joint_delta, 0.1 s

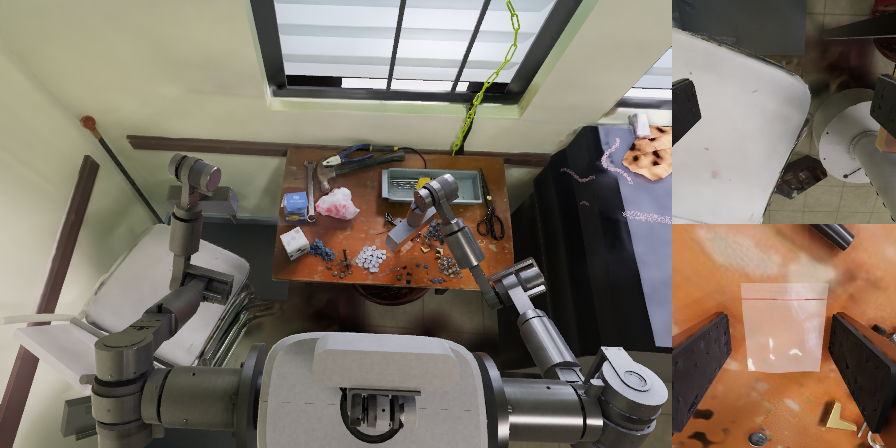R joints 144 -91 -124 -63 28 110 -11, 476 -156 12, -1 0 -100, 68 -73 -1, 53. L joints -120 -88 104 -109 -12 136 -21, 482 424 149, 2 0 -100, 1 -100 0, 94. Camera 14 54 1251, 39 1 -92, 4 -100 0

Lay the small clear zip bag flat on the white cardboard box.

R501501501501500500498494 L497501499504499499500500
